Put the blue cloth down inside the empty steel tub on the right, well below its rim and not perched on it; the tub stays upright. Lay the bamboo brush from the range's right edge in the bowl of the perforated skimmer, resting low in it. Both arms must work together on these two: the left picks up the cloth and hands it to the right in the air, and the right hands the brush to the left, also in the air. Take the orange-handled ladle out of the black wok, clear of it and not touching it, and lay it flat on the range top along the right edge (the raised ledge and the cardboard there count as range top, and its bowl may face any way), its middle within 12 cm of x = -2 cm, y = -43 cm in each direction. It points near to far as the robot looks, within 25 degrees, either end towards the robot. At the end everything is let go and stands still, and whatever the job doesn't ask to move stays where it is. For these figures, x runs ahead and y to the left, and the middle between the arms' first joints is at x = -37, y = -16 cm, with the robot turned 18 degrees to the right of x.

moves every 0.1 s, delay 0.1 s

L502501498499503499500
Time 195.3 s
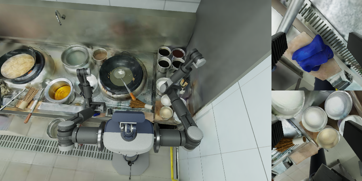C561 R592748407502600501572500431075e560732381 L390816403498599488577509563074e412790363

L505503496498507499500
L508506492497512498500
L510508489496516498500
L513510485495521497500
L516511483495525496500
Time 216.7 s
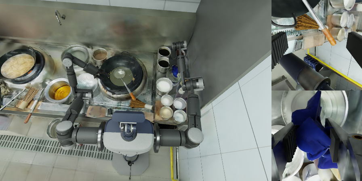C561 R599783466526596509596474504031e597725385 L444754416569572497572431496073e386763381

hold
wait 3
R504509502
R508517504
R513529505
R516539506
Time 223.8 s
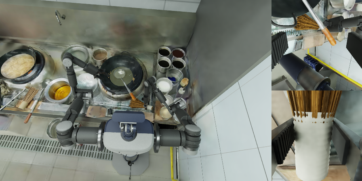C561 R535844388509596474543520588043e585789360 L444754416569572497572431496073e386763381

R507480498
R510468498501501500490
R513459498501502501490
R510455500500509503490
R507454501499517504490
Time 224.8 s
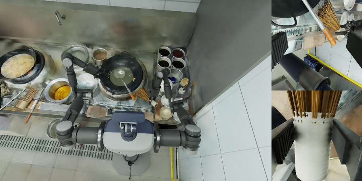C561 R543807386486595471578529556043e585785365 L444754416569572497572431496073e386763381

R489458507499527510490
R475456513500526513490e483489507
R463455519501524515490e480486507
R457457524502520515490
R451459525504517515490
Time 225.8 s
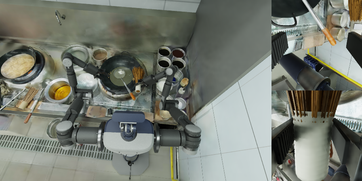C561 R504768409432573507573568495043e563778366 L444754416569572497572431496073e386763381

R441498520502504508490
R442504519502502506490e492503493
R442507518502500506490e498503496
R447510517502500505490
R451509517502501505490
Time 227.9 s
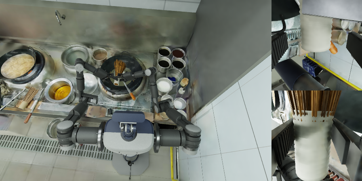C561 R459771426421559517559581496043e554778361 L461768415570572497571430495073e394774377

L514514498
L507507499499500500460e494504497
L501502499499500500460e489500500
L497501500500500500460
L499500500500500500460
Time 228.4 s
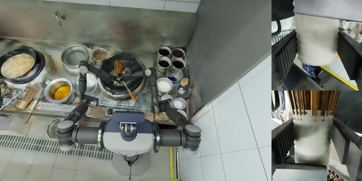C561 R459771426421559518559581496043e554778361 L466772415570571496571430496044e395777375

L500500500500500500460
L500500500500500500460
R501500499500500500533 L500500500500500500460
R502499499500500500533
R508494498500500500531e520498511
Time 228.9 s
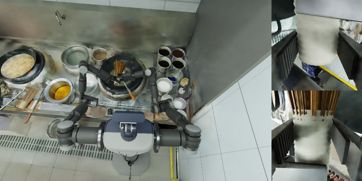C561 R460771426421559518559581496052e555778361 L466772415570571496571430496043e394777375

R514490497500500500514e528497515
R529485499 L489500499500497503490
R536477496501500498500 L479500497500495505490e484496501
R534487499502496492500 L462498496500491510490e478492503
R530499502503493485500e524466527 L447499495499488514490
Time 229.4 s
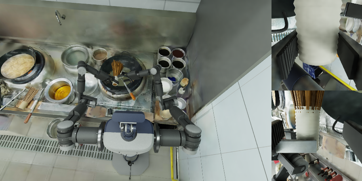C561 R471764423422561516562579498074e564775367 L460772413566575499575434501043e394776375

R521511506503491481500e519459526 L439499495499489514490
R514520510504490479500 L437500495500488514490e632468504
R509523508504489479500 L444503494500492511490e595475505
R508522506503489479500 L441511480493495510490e524488504
R508522506503490479500 L444515488492501507490e461502502
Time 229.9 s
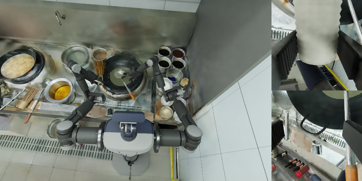C561 R480773426446584507584553515074e568756377 L427775413543590507589456516043e409769378

R507521506504489479500 L433523501494504509490
R506522506503489480500e482460501 L433526501493505509490
R505523506503490481500e478462498 L434527501492506508490
R503529505503494486500 L439533502493505507490
R497533502501497492500 L443539502494504506490
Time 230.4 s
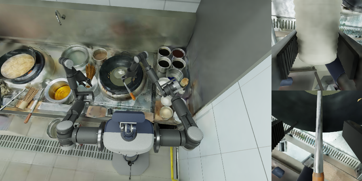C561 R484785429477597505592520534074e560738379 L395786413530595492595470510043e385771376

R497529500500498496500 L456547501495503505490e450515476
R496521499 L467551500496501504490e460518475
R498511499 L478553498497501503490
R500504499 L488553499
L494541499
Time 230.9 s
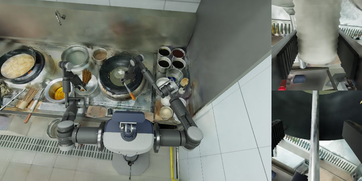C561 R483796430482598505592515536074e556739377 L379810415524596486597477506043e365779366

L495528498
Re504495502 L498513500
Re504495502 L499504499
R502500502
hold
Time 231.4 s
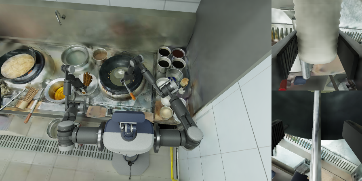C561 R482797429483598505592514537074e557739377 L377820414524596485597477507043e364784362

hold
hold
hold
hold
hold
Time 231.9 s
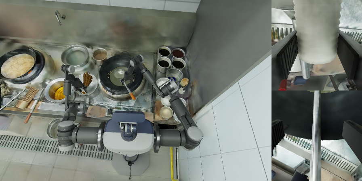C561 R482796429482598505592515537074e557739377 L377820414524596485597477507043e364784362

hold
R500507501500501500491 L500506498500500496490
R499515501500502500491 L500512496500500492490
R499520502500502500482 L498518494500499488490
R498525501499501500490 L498522493500499485490
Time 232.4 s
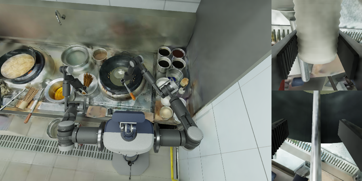C561 R481799430482598506592515535063e557740377 L378823414531594485595469506043e362785360

R497524500499501500489 L497521493499499490490
R497522499499501500495 L498518495499500495490
R497518500500500500493 L500516498
R497516500 L499515499
R499508499500500500460 L500510499499500500514
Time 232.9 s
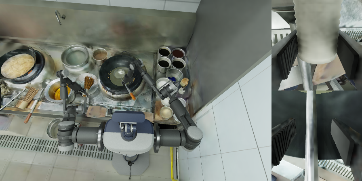C561 R481810432482598506593515533047e557745376 L377833412544589485590457506043e360789355

R500502499499500500460 L500505499499499500509
R500500499500500500466 L500504499500499500508
R500500499500500500486 L500504500
R500500500500500500487e503495502 L500502500
R500500500500500500487e502495502
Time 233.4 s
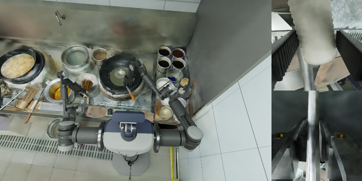C561 R481812431482598505593515533014e556746376 L377835412544589485590457507049e360790354

R502500501500499499487
hold
hold
hold
hold
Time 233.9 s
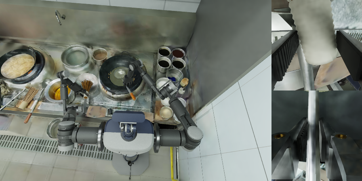C561 R481812431482598505593515533014e557744376 L377835412544589485590457507049e360790354

hold
hold
hold
R502491499 L499499500500500500510
R503482498 L499499500500500500510
R506471497 L500490500500500500508
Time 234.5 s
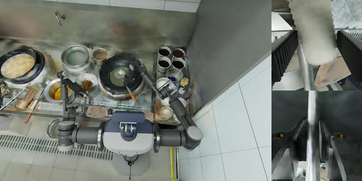C561 R481810430483598504593515534014e557744377 L377835412544589485590457507054e360789354

R507462498 L500480500
R510459497 L500470501
R513458494 L500465501
R521456490 L501462500501501502505
R526453486 L501461498501501504505
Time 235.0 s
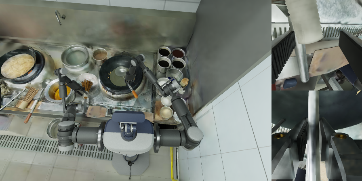C561 R487792426484599503593514533014e562738379 L377823411543589484590458507058e360786358

R533459481502502500490 L502458495501501507509
R538465476503503500490 L504456492501502509507
R544479471503505499490 L505456492502503509511
R547491466503507498490 L505457492502503509508
R548499464504508497490 L504467494502502507508
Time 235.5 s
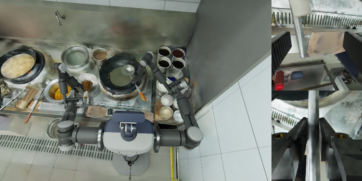C561 R506774412486599508596512527014e576740382 L377802406529594484596471505068e363778365

R548502463504508497490e520529497 L503476497502502505505
R547507463504508497490e516531495 L501488499e489491501
R544512462504508498490 L501496501e482495496
R538527468504507497490 L496500498
R530539474504506498490 L498500499
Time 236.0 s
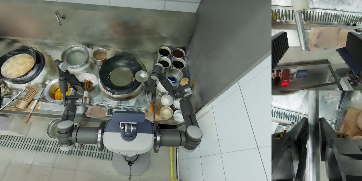C561 R529777392493598516599505512014e590750381 L379793405523596485597477502072e363773369

R519550481503503498490
R528554497505503494490 Le482495494
R520554502505503495490e538411494 Le478494492
R517554503505502496490 L495500498
R509552499504501497490
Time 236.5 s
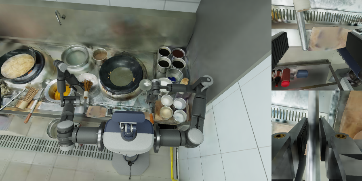C561 R535805383495598521600503506014e618723380 L378793405523596485597477502072e358772367

R506547497503500497490 L503500500e482494494
R502535496 Le478492492
R501525495500500499490 L496500498
R500512497e496501501
R500503498e498496500 L502500500
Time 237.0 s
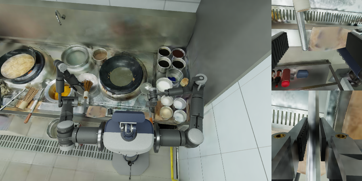C561 R538824382499597525600500505014e615723381 L378793405523596485597477502072e354771366

hold
hold
hold
hold
hold
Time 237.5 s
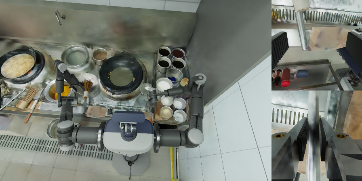C561 R538824382499597525600500505014e614722381 L378793405523596485597477502072e353771365

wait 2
R500510501502500501490
R500520501504500501490
R501527499505499499490
R501530500506499499490e475496505
R500525498504499500490e481499503
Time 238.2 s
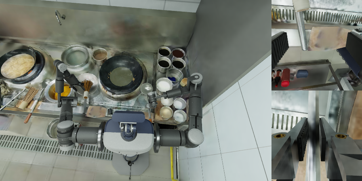C561 R537832383498595531600501504014e611722382 L378793405523596485597477502072e353771365

R502518499
R501515499
R500514499
R500508499
R500503499
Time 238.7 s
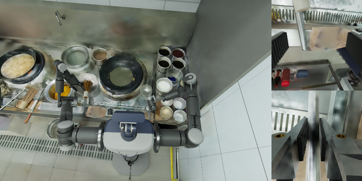C561 R538841383498594534600500505014e606724383 L378793405523596485597477502072e353771365

hold
hold
hold
R500499499500500500533
R500498499500500500532
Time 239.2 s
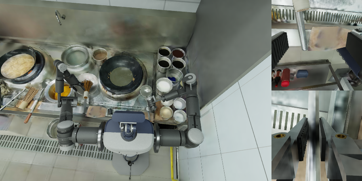C561 R538841382498594533600500505015e606723383 L378793405523596485597477502072e353771365

R500490500500500500529
R501481500500500500510e499480499
R500470501e489447496
R500462504500499500500
R501455511498498498512e503443486
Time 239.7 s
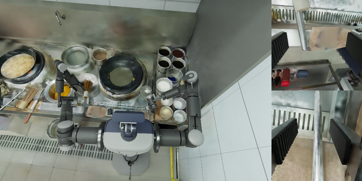C561 R536833381496595532600502504044e605711382 L378793405523596485597477502072e353771365

R499452513494498498512e524469487
R496454513491499500523
R496455514490499500516
R497466511492500500517
R498477509494500500509
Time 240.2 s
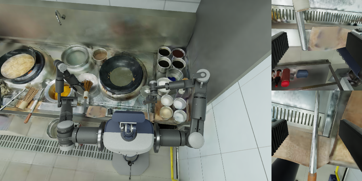C561 R536811385499599517599499511068e611694376 L378793405523596485597477502072e353771365

R499489504497500500506
R499496502
hold
hold
hold
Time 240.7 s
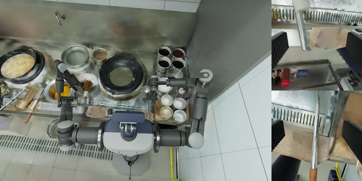C561 R536807387499599514599500510073e612693375 L378793405523596485597477502072e353771365

hold
hold
hold
hold
hold
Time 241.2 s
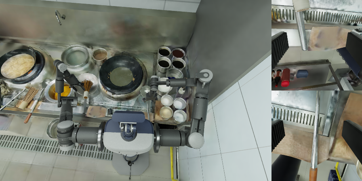C561 R536807387499599514599500510073e612693375 L378793405523596485597477502072e353771365

hold
hold
hold
hold
hold
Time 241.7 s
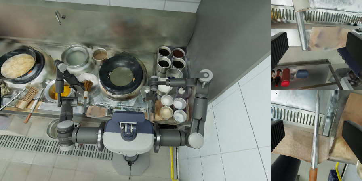C561 R536807387499599514599500510073e612693375 L378793405523596485597477502072e353771365

done
